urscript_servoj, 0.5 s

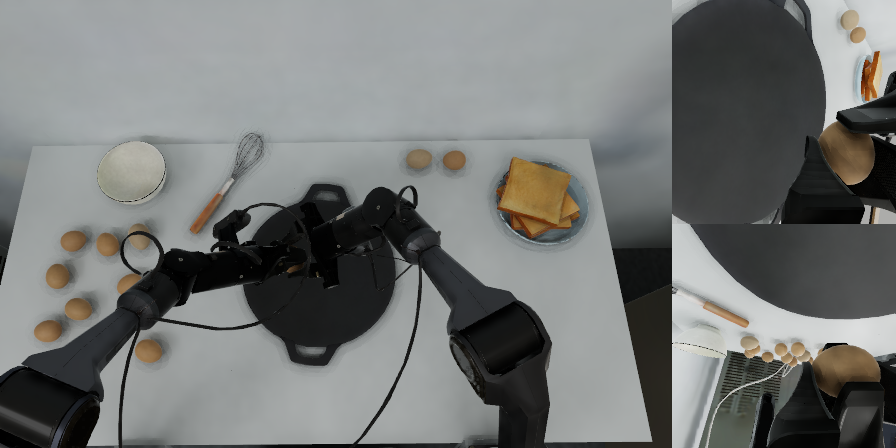R joints 26 118 -86 53 57 68, 342 36 122, -10 73 -68, -95 -27 -15, 50. L joints -21 100 -54 -80 33 32, 342 37 117, 30 -70 -65, 7 -66 74, 41. Camera 67 -48 985, 36 1 -93, -2 -100 -1
servoj([0.4502, 2.0663, -1.5033, 0.9326, 0.9899, 1.1842]) # right
rq_move(128) # right
servoj([-0.3610, 1.7504, -0.9367, -1.4031, 0.5745, 0.5538]) # left
rq_move(151) # left

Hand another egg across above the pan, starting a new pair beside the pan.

servoj([0.4509, 2.0738, -1.5067, 0.9248, 0.9894, 1.1906]) # right
rq_move(140) # right
servoj([-0.3582, 1.7529, -0.9369, -1.4086, 0.5884, 0.5631]) # left
rq_move(104) # left
